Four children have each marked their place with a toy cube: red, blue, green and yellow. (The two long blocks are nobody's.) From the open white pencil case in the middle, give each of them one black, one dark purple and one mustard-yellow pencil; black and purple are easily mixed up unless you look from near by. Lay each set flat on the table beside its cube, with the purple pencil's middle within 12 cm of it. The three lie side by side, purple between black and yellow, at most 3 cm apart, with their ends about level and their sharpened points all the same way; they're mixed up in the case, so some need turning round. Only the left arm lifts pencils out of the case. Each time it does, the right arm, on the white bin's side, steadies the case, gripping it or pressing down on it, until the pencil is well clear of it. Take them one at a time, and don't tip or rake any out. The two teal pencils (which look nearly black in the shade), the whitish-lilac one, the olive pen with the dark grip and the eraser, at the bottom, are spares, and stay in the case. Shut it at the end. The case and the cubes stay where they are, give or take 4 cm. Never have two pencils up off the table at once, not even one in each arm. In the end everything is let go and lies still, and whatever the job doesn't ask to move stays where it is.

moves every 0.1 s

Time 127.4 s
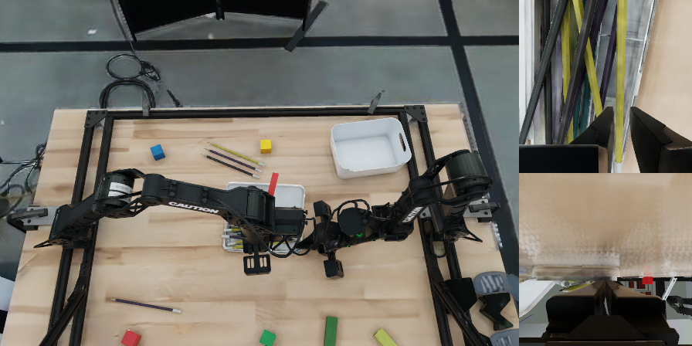C566 R525755308413548490512501401000 L499748309504600501509501400011

R504505500 L501512499500500502500
R503505500 L501515499500500502500
R503504500 L501512499
R503504501 L500507499
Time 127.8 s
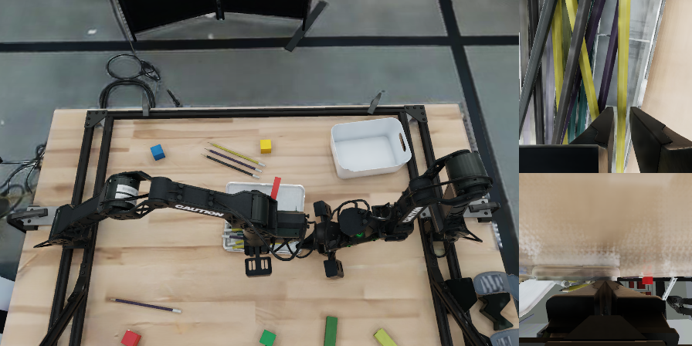C566 R525755308413548490512501401000 L499753309502600502509501400011

R503505500 L499504500
R504504500 L499503500
R503504500 L500503500
R503504500 L501501500499500501489
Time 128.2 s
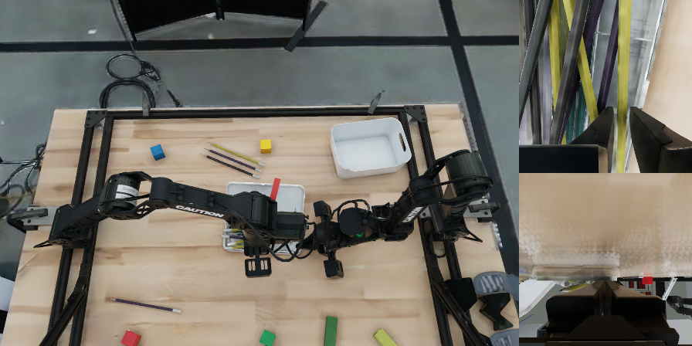C566 R525755308413548490512501401000 L499754309502600502509501400008

R504505500 L501500499500500501489
R504505500 L500500499500500500495
R504505500 L500500499500500499495
R503504501 L501500500500500499495
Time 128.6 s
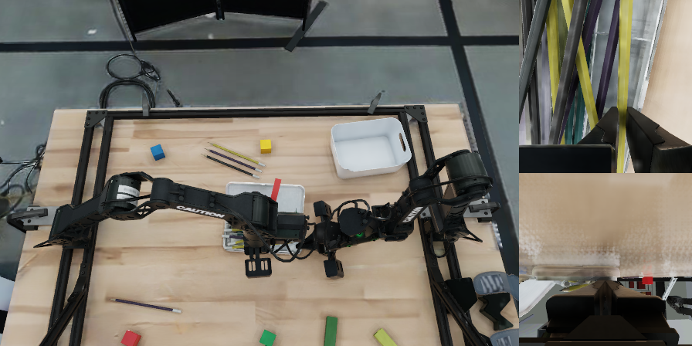C566 R525755308413548490512501401000 L499754309501600501509501400005

R504505500 L500494500
R503505500 L500488500
R503505500 L501485500
R503504500 L500486498
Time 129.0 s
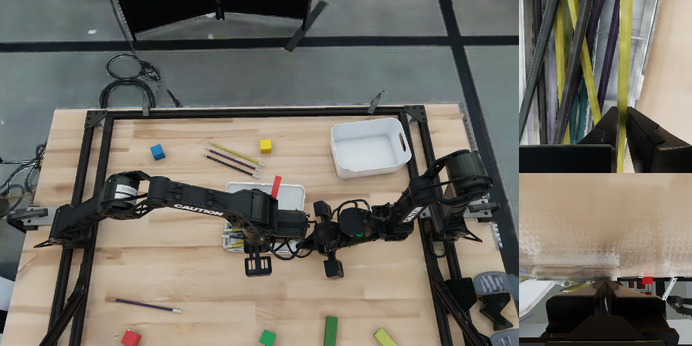C566 R525755308413548490512501401000 L499750309501600501509501400005

R504505500 L501486496500500499495
R504504500 L501485495500500497495
R503505500 L501485495
R503505500 L500485495500500498495
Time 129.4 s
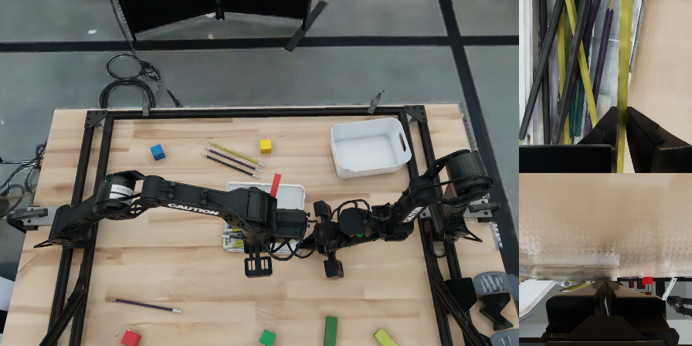C566 R525755308413548490512501401000 L499744307504600502509501400005

R503504500 L500486495500500497495
R504505500 L501489496
R504505500 L501489496
R503504500 L500488495500500498495
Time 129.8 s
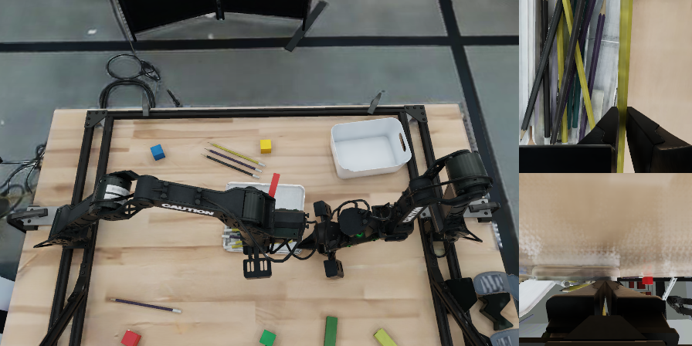C566 R525755308413548490512501401000 L499740306506600502508501400005

R503504500 L501486495
R504505500 L501485494500500497495
R503504501 L501485495
R503504500 L500486496500499498495
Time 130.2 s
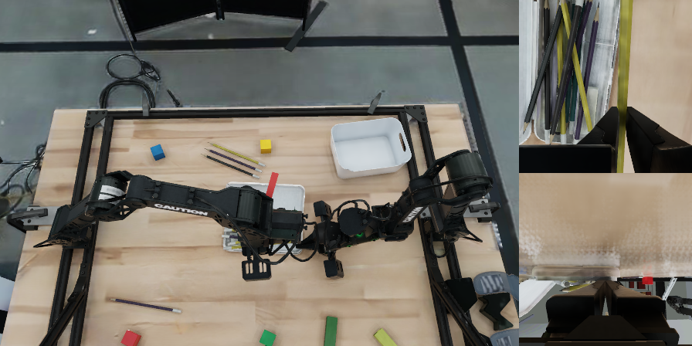C566 R525755308413548490512501401000 L500734304509600502509501400005

R503505501 L501489496
R504505500 L500495498
R504505500
R503505500
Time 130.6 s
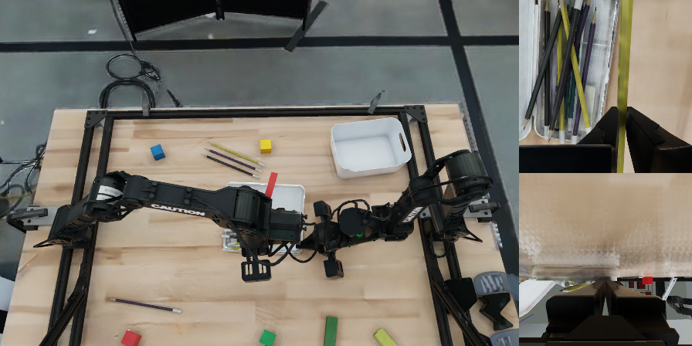C566 R525755308413548490512501401000 L500732303510599502509501400005

R503504500
R503504500
R504505501
R504505500
R503505500
R503504500
R503504500
R504505501
R503504500
R503505500
R504505500
R504504500
R503504501 L499503496
R503505500 L494512483499497502495
R503505500 L487523467498492504495
R503504501 L479531454498489505495
